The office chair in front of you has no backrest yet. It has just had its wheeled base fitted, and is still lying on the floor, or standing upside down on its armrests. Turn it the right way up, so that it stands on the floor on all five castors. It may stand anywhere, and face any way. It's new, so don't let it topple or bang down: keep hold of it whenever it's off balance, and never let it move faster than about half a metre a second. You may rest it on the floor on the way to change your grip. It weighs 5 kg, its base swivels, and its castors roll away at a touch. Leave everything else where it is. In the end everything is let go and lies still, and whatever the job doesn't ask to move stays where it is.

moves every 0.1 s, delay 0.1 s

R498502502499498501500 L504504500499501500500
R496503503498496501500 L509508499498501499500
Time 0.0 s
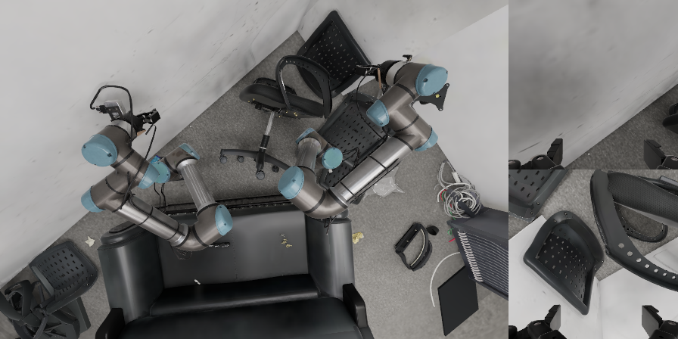C598 R628698330495588548400498493087 L404695282494587550600501510087

R493505505497494502500 L513512499497502499500
R492505506496493502500 L516515499496502498500
R491505506495492502500 L517516499496503498500
R491506507495492502500 L518517499496503498500
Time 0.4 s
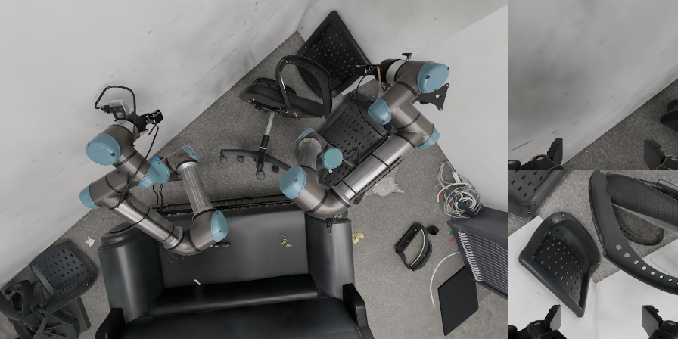C598 R627699331491589545401497488087 L408698282496588548600500508087

R492504505496493502500 L514514499497502498500
R493505505496493502500 L514514499497502499500
R493505505497494502500 L515514499496502499500
R492505506497493502500 L516515499496502499500
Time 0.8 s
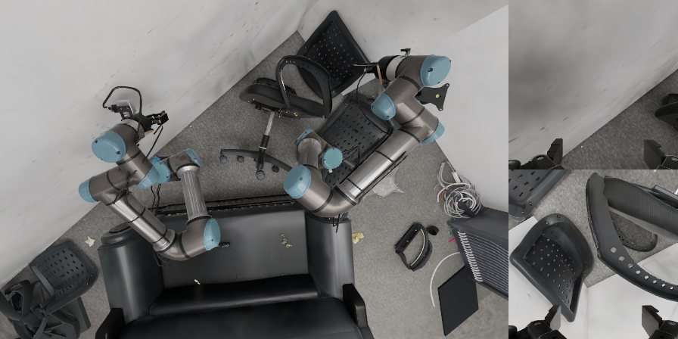C598 R625701332487590541402494482087 L411701282498589545600499506087

R491505506496493502500 L518516499496502498500
R491505506496493502500 L518517499496502498500
R491505506496493502500 L518517498496502498500
R492505506496493502500 L518517498496503498500
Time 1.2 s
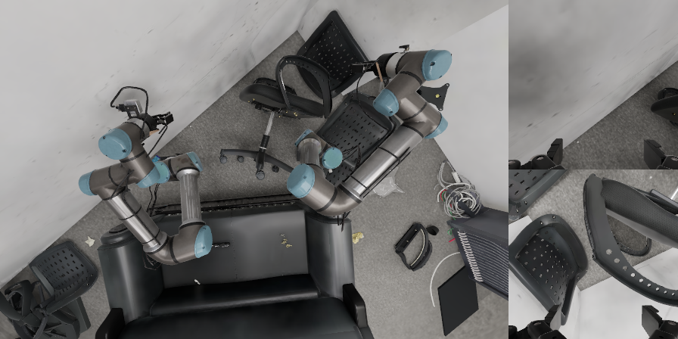C598 R623702334484591537403492477087 L416705281501591542600497504087

R493505506497494502500 L516514498497502499500
R493505506497494502500 L516514499497502499500
R492505506497494502500 L516515499497502499500
R491505506496493502500 L517515498497502498500
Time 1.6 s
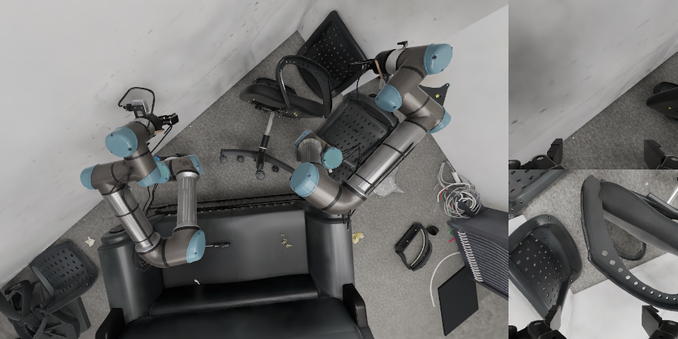C598 R621703335480592534404490472087 L420709281502592540600496502087

R491505507496493502500 L518516498496502498500
R491505507496493502500 L519517498496502498500
R491506507496493502500 L519517498496502498500
R491506507496493502500 L519517498496503498500
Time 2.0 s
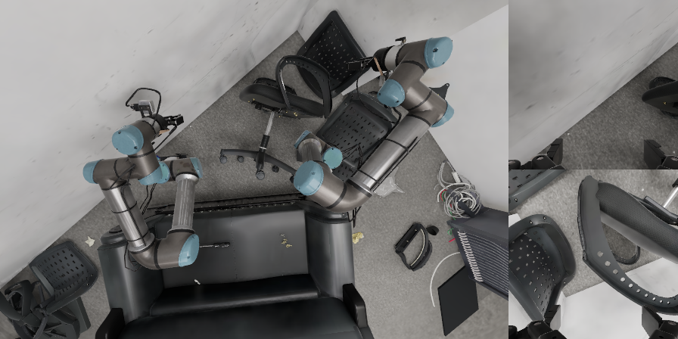C598 R619705337477593530406487468087 L424712280505593537600495501087

R492505506497494501500 L516514498497502499500
R492505506497494501500 L516514498497502499500
R492505506497494502500 L516514498497502499500
R492505506496493502500 L517515498497502499500
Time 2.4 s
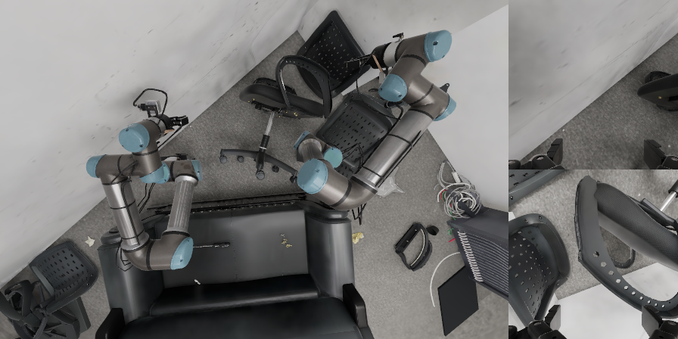C598 R617706338474593526408485463087 L428716280506594534600494499087

R491506506496493502500 L518516498497502499500
R491506507496493502500 L518517498497502498500
R490506507496493502500 L519517498497502498500
R490506507496493502500 L519517497497502498500
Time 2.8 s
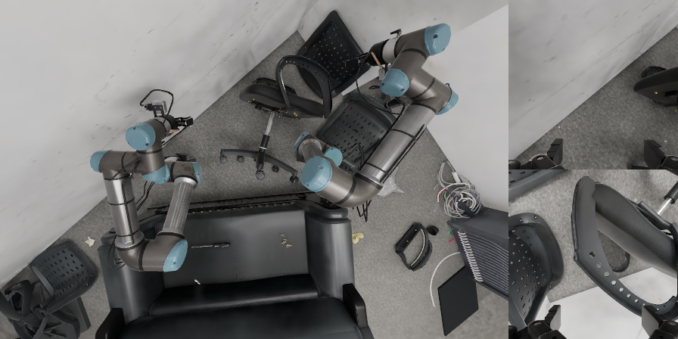C598 R615708340471593521411482459087 L432720279508594532600492498087

R492505506497494502500 L516514498497502499500
R492505506497494502500 L517514498497502499500
R492506506496494502500 L517514498497502499500
R491506507496493502500 L517515497497502499500
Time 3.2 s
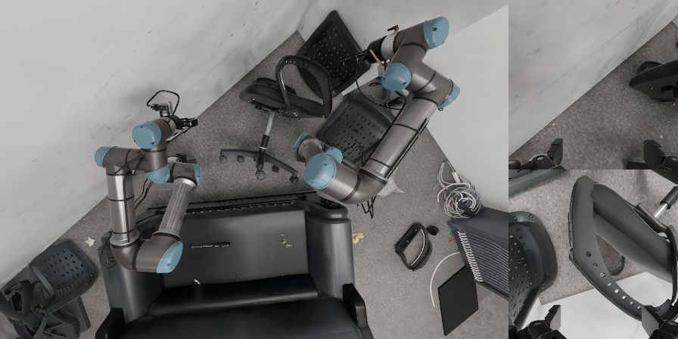C598 R613709341469593517413479455087 L437723279510595529600491496087

R490506507496493502500 L518516497497502498500
R490506508496493502500 L518516497497502498500
R490506508496493502500 L519517497497502498500
R490506508496493502500 L519517497497502498500
